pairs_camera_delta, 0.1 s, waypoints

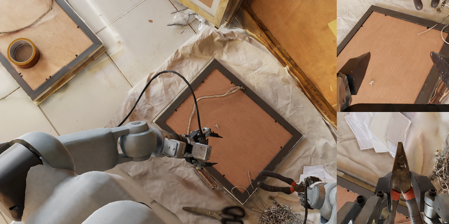R 414 241 1223, 3 9 100, -25 96 -8, 24. L 151 116 1181, 78 14 61, -19 98 2, 77. Camera 1329, 0 -18 -98

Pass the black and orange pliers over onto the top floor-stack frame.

R: position x=-73 y=-56 z=-3 rotation rx=+3.2 ry=+0.1 rz=-1.6 grip=-24 | L: position x=+0 y=+0 z=+0 rotation rx=+0.0 ry=+0.1 rz=+0.1 grip=+1
